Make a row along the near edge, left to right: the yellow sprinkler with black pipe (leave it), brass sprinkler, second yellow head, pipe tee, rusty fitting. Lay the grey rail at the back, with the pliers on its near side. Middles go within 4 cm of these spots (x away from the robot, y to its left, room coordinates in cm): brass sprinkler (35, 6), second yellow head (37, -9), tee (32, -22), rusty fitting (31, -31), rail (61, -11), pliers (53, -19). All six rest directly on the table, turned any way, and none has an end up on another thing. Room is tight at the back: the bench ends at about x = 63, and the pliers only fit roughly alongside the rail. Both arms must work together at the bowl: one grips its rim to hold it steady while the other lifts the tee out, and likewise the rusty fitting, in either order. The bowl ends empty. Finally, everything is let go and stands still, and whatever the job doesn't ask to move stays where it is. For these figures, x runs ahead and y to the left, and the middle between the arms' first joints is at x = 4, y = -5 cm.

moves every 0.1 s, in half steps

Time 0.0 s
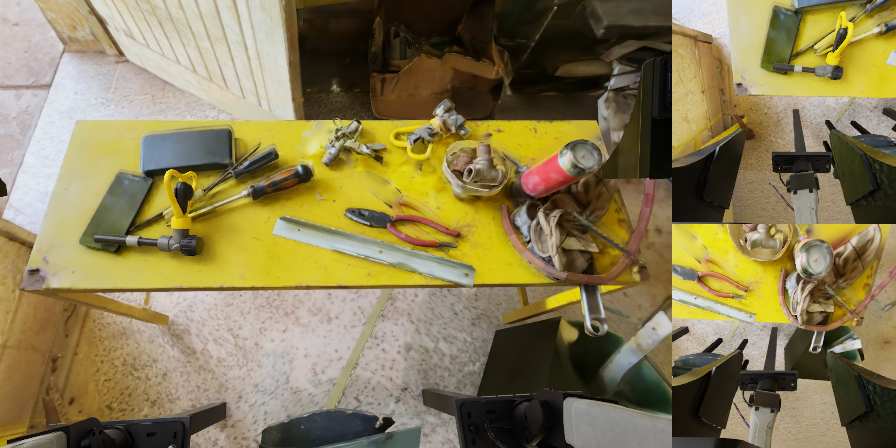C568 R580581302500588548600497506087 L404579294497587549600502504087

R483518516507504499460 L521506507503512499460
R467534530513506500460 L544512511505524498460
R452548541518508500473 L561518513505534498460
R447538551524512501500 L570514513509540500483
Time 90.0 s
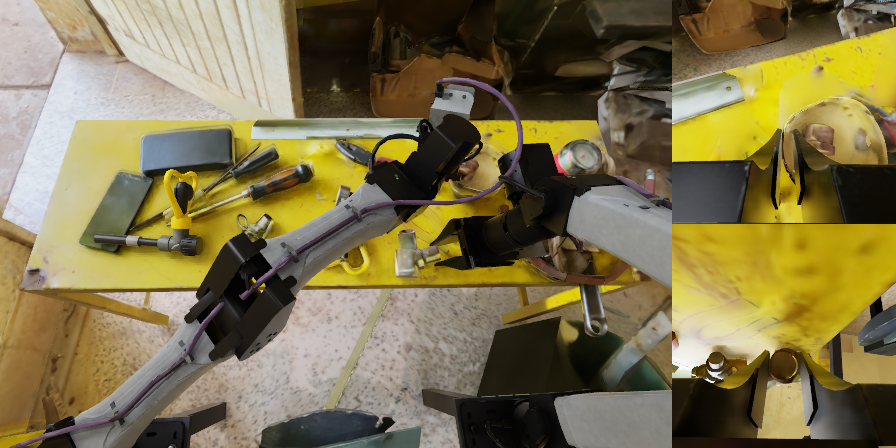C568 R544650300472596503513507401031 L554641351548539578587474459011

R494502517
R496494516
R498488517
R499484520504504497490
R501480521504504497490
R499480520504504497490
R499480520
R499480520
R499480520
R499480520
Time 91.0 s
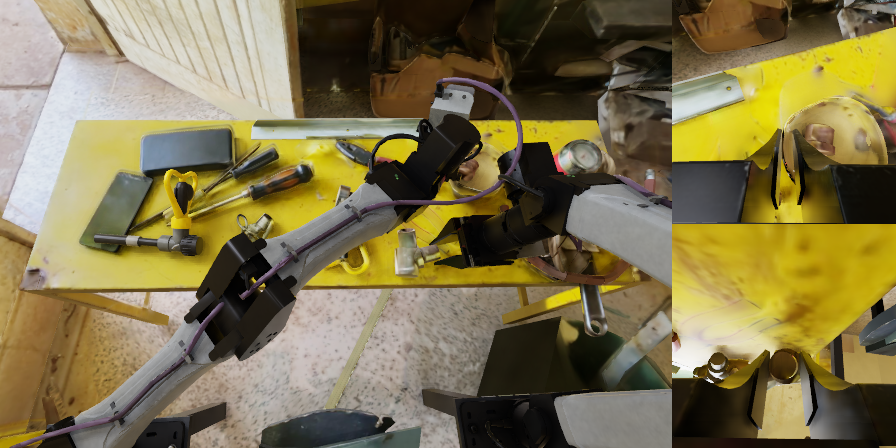C568 R545649301473596503513507401031 L554641351548539578587474459011

R497482519
R496486512
R496492503
R496496498
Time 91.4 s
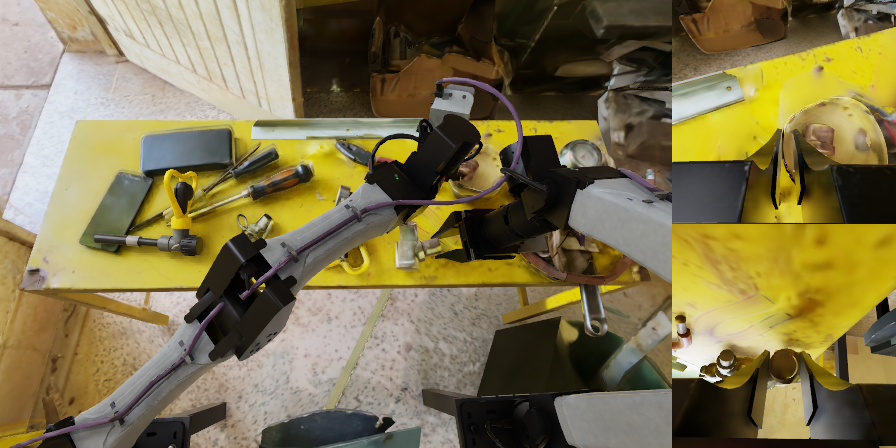C568 R545648303473596505511508401031 L554641351548539578587474459011

R496496500
R496496500
R496496500
R496496500
R495496502
R496496500
R496496500
R496496500
R496496500
R496496500502498501521
R497496501502498501521
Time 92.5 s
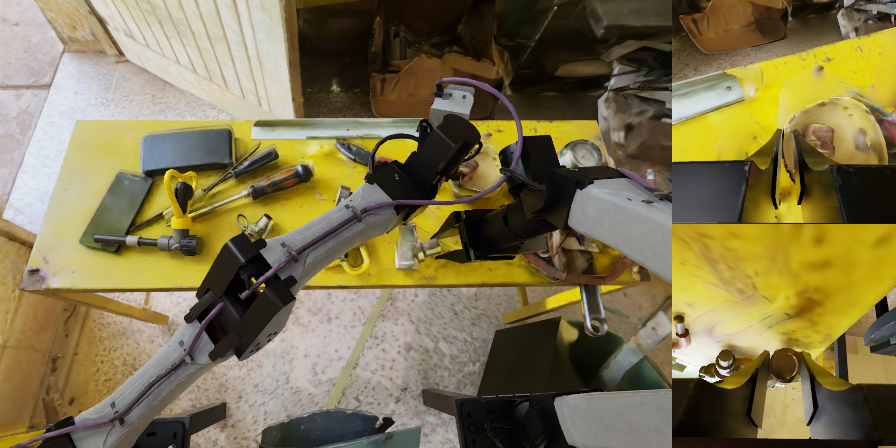C568 R545648302473596504511508401031 L554641351548539578587474459011

R496496503502498501520
R497496501
hold
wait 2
R507466490503498504500
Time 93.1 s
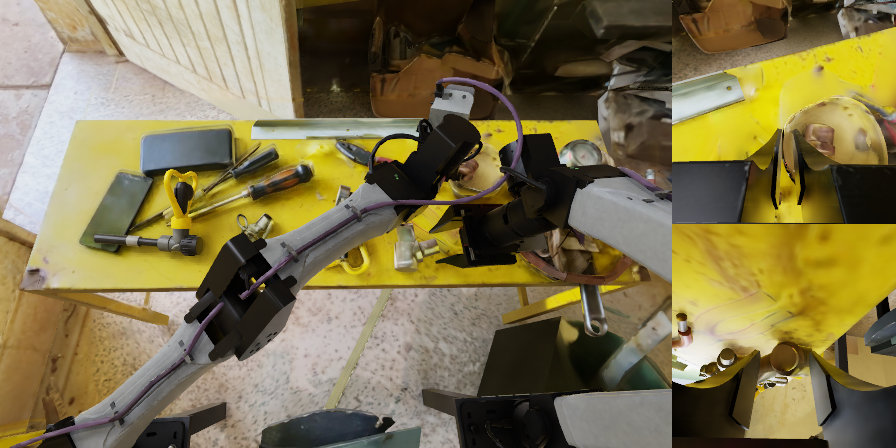C568 R544648303473596505512508401051 L554641351548539578587474459011

R515434483506496505500
R532400476507496504500
R547382475508496502500
R553404476506486488500
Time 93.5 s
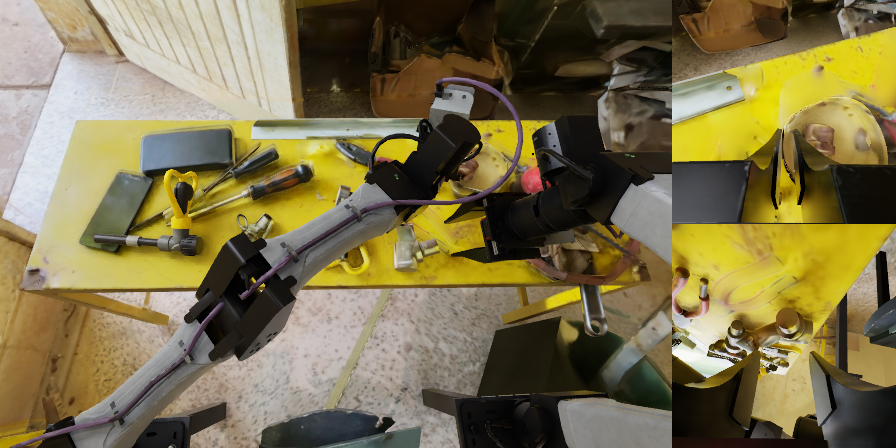C568 R548632302471595511512515402051 L554641351548539578587474459011

R550434472505476473500
R549452478504468462500
R558456487508466454500
R556464504509464453500
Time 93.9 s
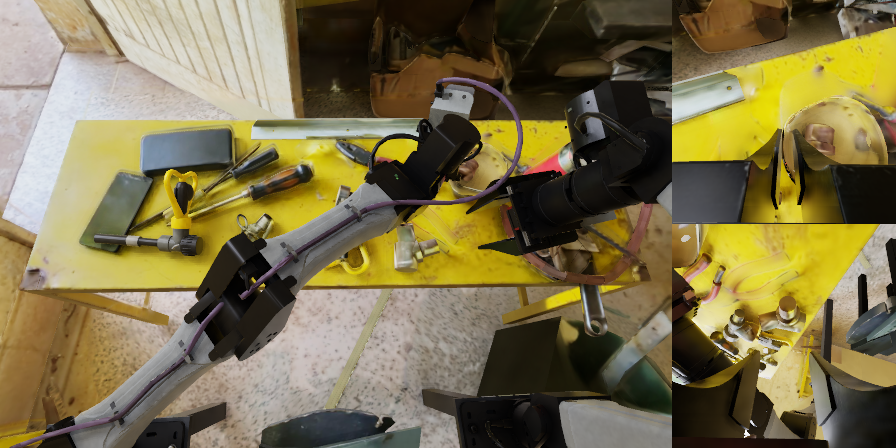C568 R553622302482598513526517405051 L554641351548539578587474459011

R555480515506462454500
R555492533505460460500
R557502547502458465500
R548508565507458472500
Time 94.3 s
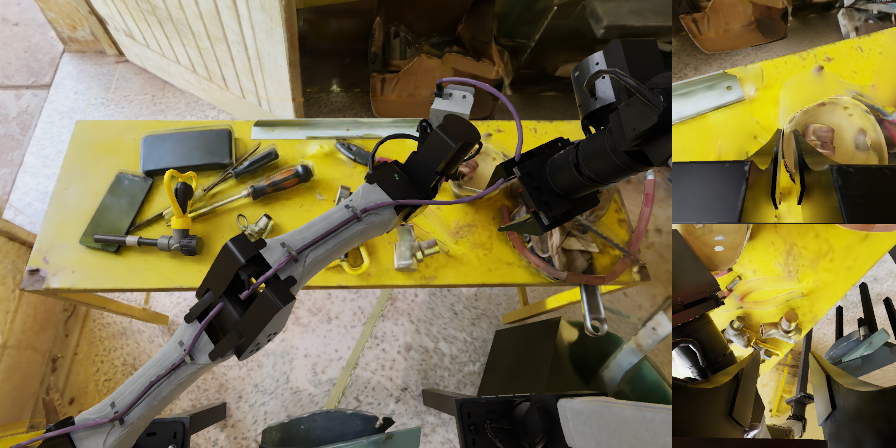C568 R557618308494599516546517413051 L554641351548539578587474459011

R541508577512460477500
R536510584515464480500
R530512594517460484500
R525514600515456488500
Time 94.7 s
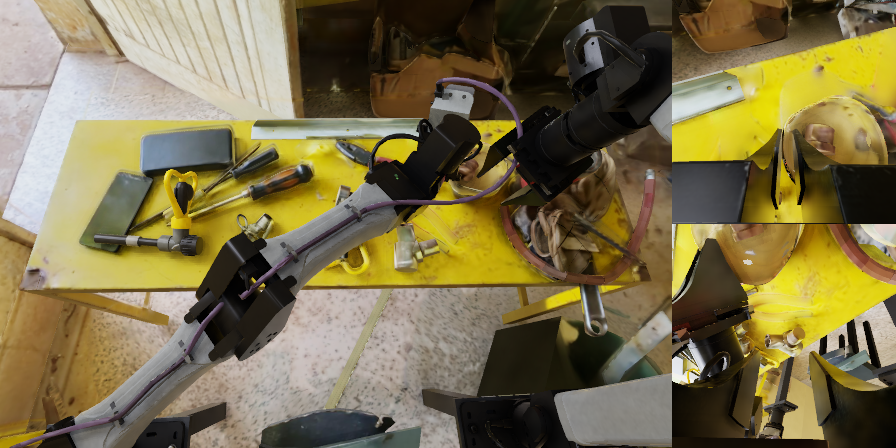C568 R559618317495598518560517422051 L554641351548539578587474459011

R523514582514466489500
R522520579513464489500
R524524575514460487500
R524536589514460487500
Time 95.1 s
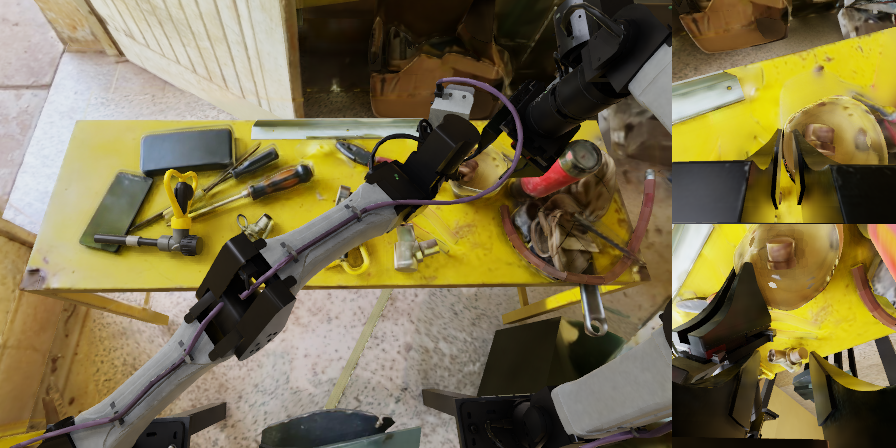C568 R559620330495597523576519438051 L554641351548539578587474459011

R524550584511466488500
R522546570509476491500
R521548551505486494500
R519544537505492496500
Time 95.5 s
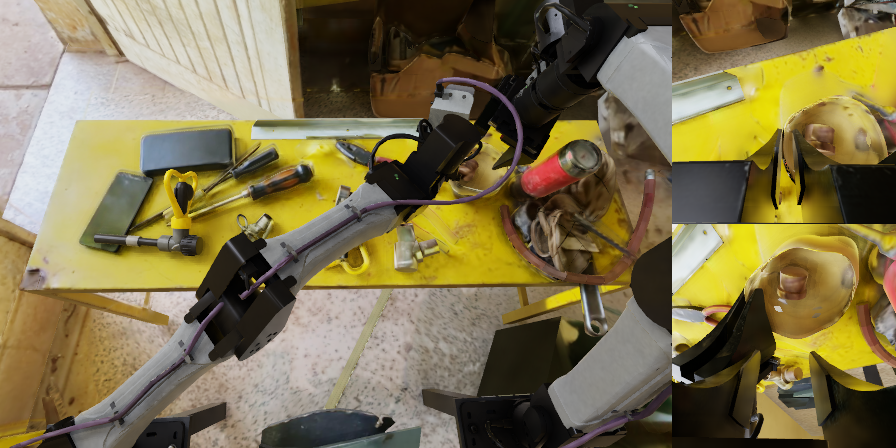C568 R560626336495597522583516447051 L554641351548539578587474459011

R520546531505496496500
R519546528
R519548523
R519550516499500497500
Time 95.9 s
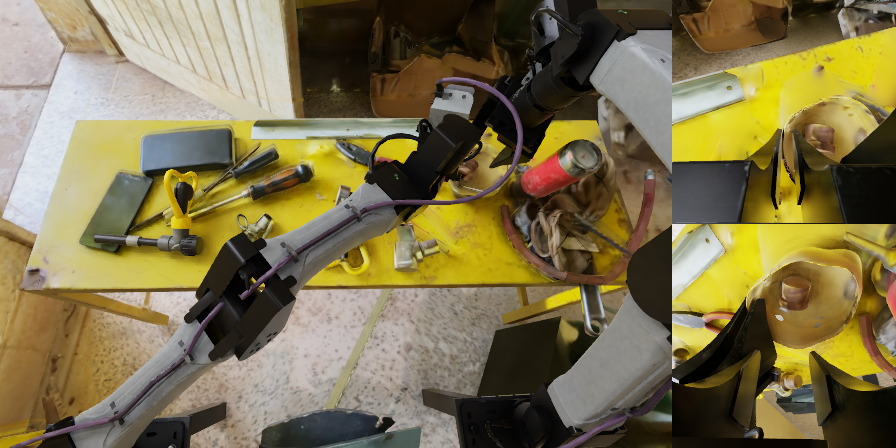C568 R560629338495597524584517449051 L554641351548539578588474459011

R517546515
R516540513
R517524511500502496500
R519508507501504494500
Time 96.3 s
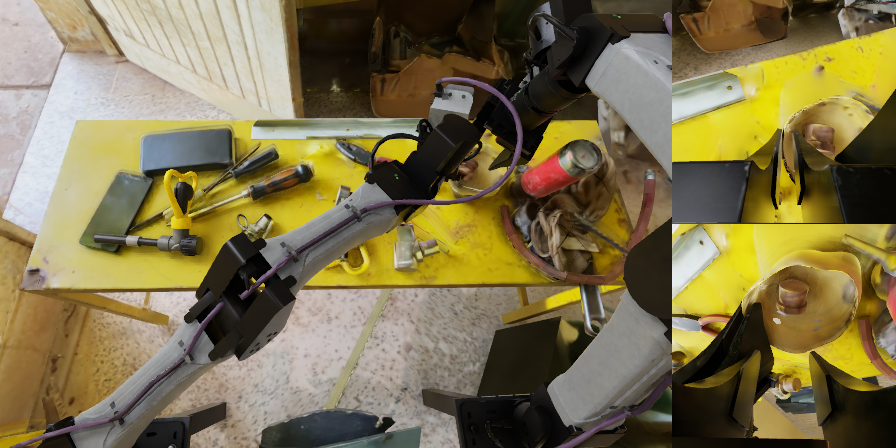C568 R560631339495597523584516448051 L554641351548539578588474460011

R519508507501504494500
R518508509501504494500
R518508509501504494500
R518508509501504494500
R518510509501504494500
R518510509501504494500
R518510509501504494500
R520510510501504494500
R520510510501504494500
R516510508
R516510508
R516510508
R516510508
R521538515501504494500
R527566523501506489500
R534594526501506489500
R531592523501506489500
R529592522500506491500
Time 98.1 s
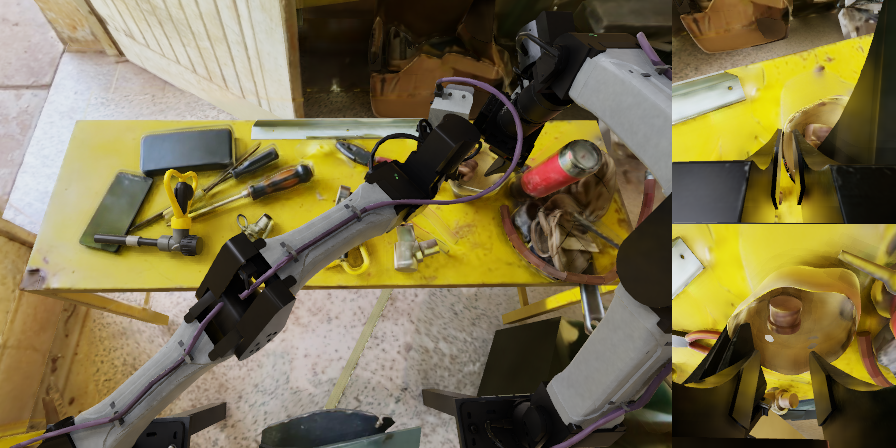C568 R562639340498598521584513447051 L554641351548539578588474459011

R525582526503504490500
R518572525504504493500
R516574517501504494500
R515568514503504495500
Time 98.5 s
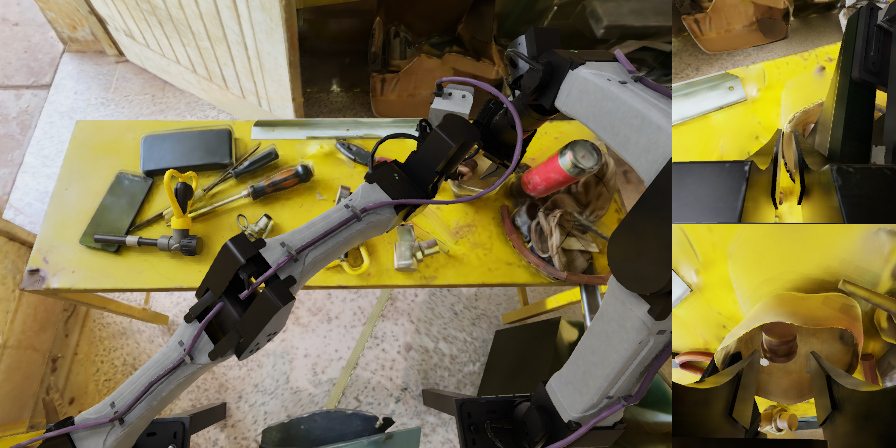C568 R564647343500598522584512447051 L554641351548539579588474460011

R514564512
R513554509
R512542506
R500518500498500499500 L504500497
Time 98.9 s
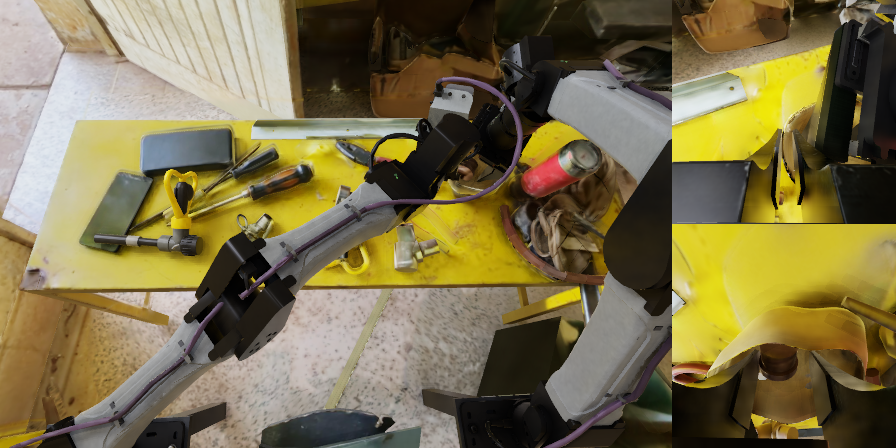C568 R564650344501597523584512446051 L554641351548539579588474460011

R491500495496498503500 L504498497
R492500494 L504500497
R495500497 L504500497
R496504500 L504500497
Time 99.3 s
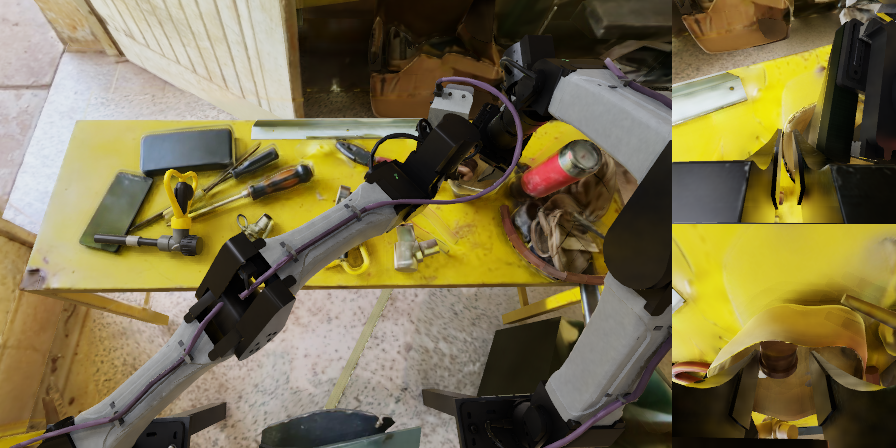C568 R564650343501597523584512446051 L554641351548539579588474460011

R496504500
R496504500 L504500497
R496506500 L504500497
R496504500 L504500497
R495504502 L504500497
R495506502 L504500497
R495506502 L504500497
R495506502
R495506502
R495506502
R497502501500500500460
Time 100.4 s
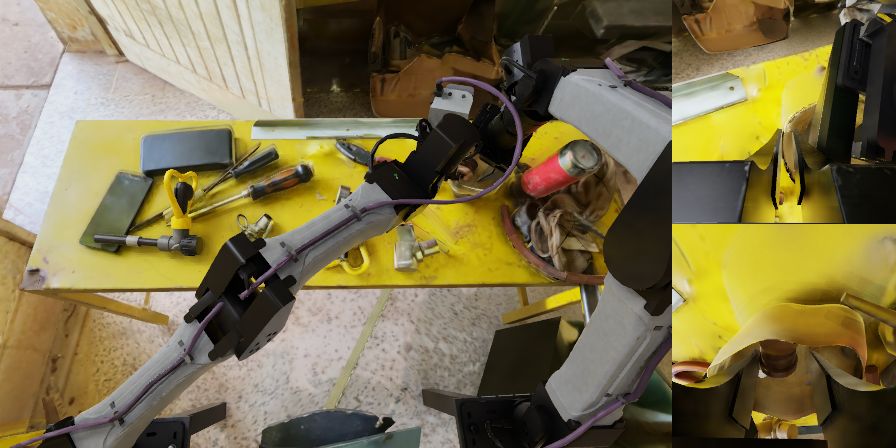C568 R564650343500597522584512446044 L554641351548539579588474460011

R499500502500500500460
R504500502501500498463
R504500502500500500462
R504500502500500500462
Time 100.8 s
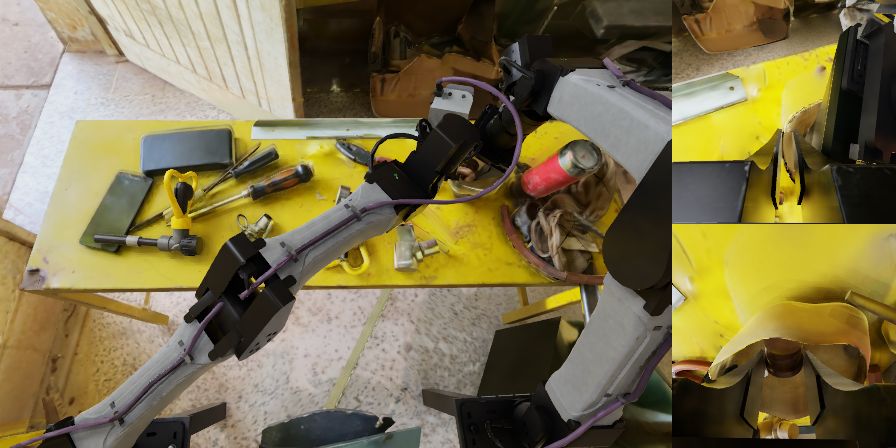C568 R563650343500597522584512447039 L554641351548539579588474460011

R504500502
R504500502
R504500502
R504500502
R504502502
R504502502
R504502502
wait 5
R509478496497492489490
R516456490494484481490
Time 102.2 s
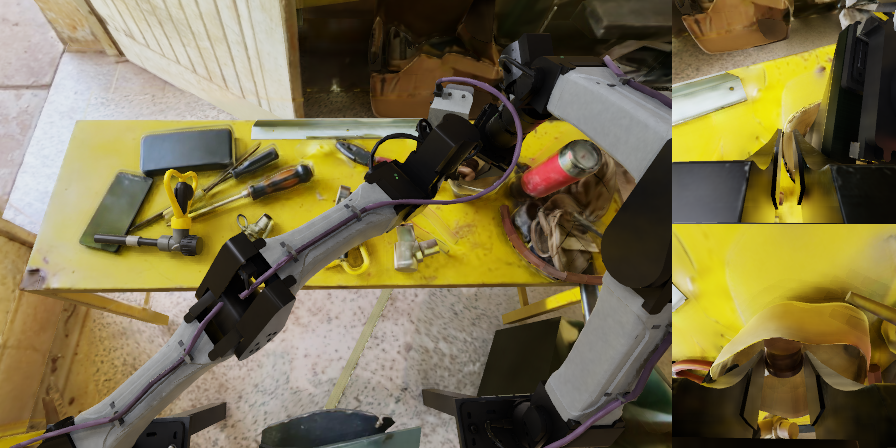C568 R563648344500598522584511448039 L554641351548539579588474460011

R530416482494484481490
R538390470496488482490
R528382438494500495490
R518374413496510507490
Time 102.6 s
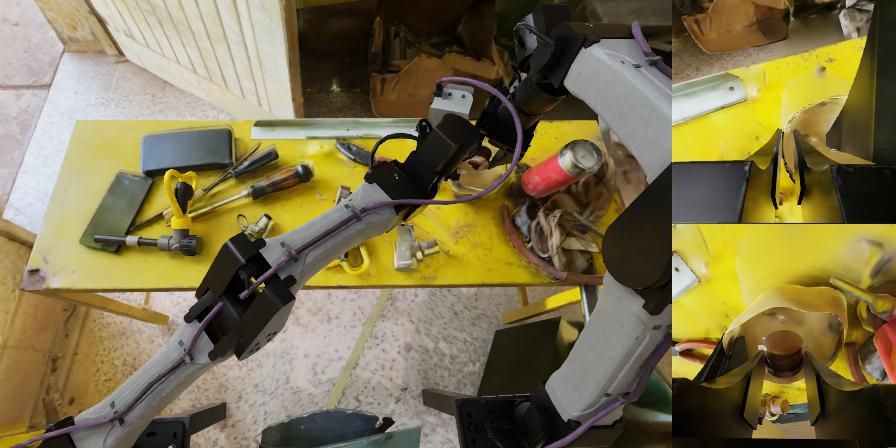C568 R565637341503598519587507452039 L554641351548539579588474460011

R514380413508500511490
R511396422520488510490
R504440419520470506490
R497472419518456500490
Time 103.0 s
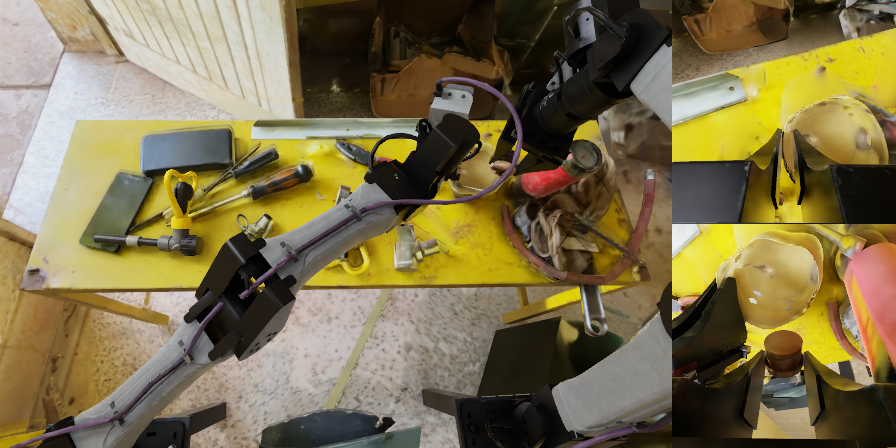C568 R567624328498597524589513457039 L554641351548539579588474460011

R496490426519448498490
R495492435524446497490
R489492443526442498490
R485492447529440497490
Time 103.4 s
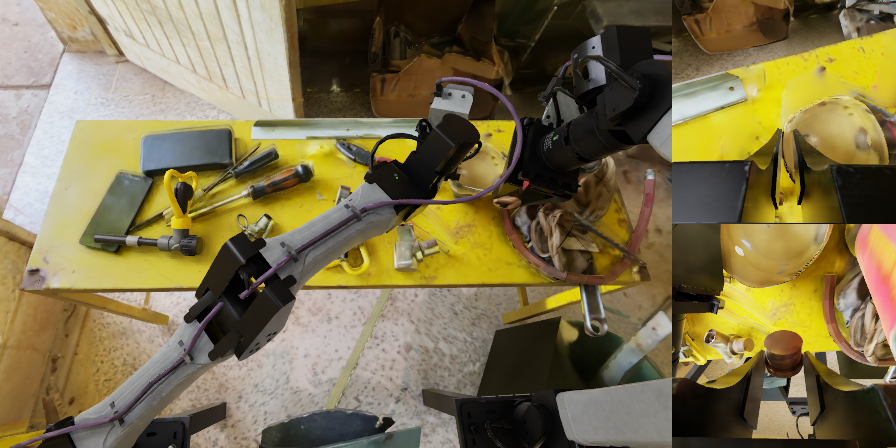C568 R566625315492596526597514480039 L554641351548539579588474460011

R483506446521456498490
R484522440513470496490
R484530435507482495490
R481546450506490496490
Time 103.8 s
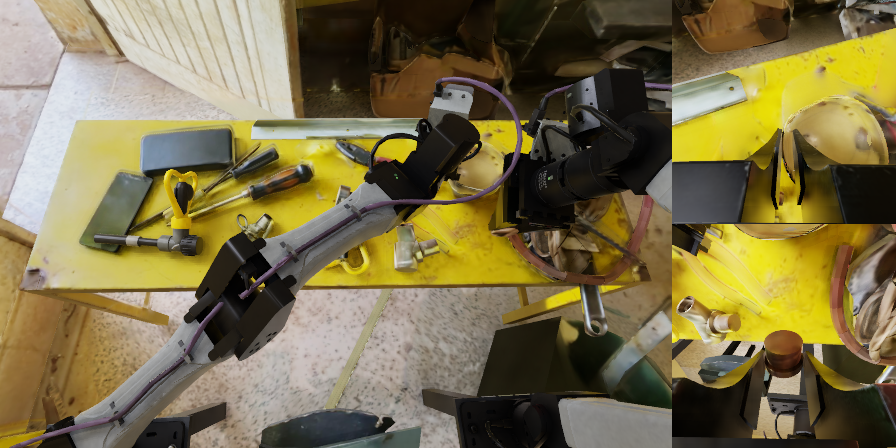C568 R564630303489596524599513494039 L554641351548539579588474460011

R482560466508494497490
R482570477508496497490
R485572494508498497490
R490566511508502497490
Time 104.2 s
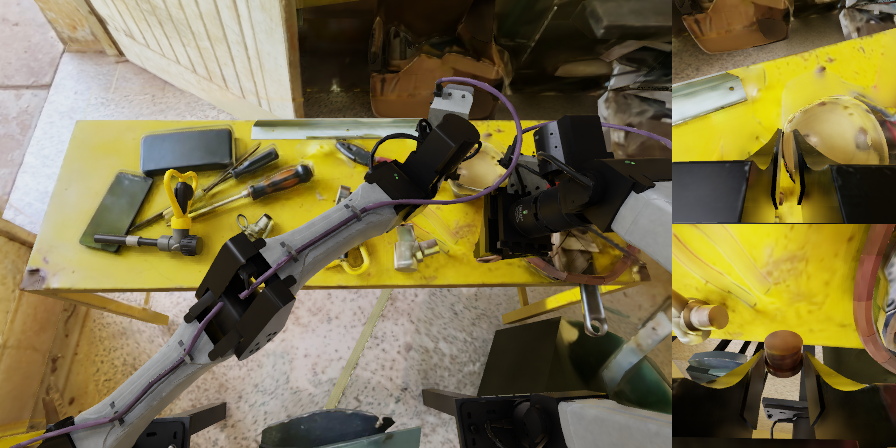C568 R561641297488597521599513497039 L554641351548539579588474460011

R493560521508502497490
R495552518506502496490
R496544512506502496490
R495538509508502497490
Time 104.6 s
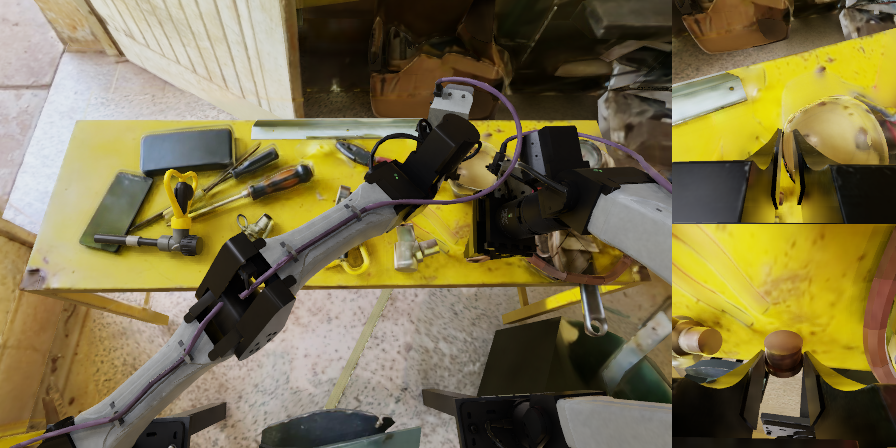C568 R561648299488597521599513497039 L554641351548539579588474460011

R496536507508502497490
R498532504506502496490
R498522504505502496490
R499520502505502496490
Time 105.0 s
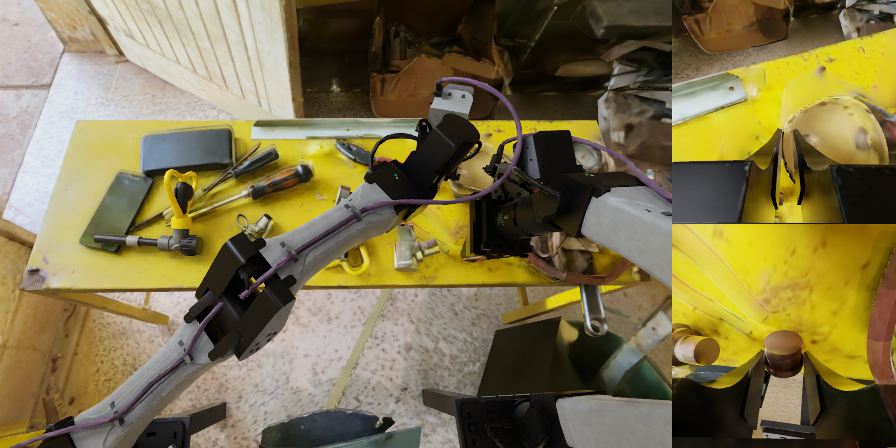C568 R560650300488597522599514497039 L554641351548539579588474460011

R496506503504502500490
R495492502
R495492502
R496492503
R496492503
R496492503
R495492504
R497492505
R498492504
R498492504
R498492504
R498494504
R498494504
R498494504
R499494502
R499494502504500500514 L500500500500500500532
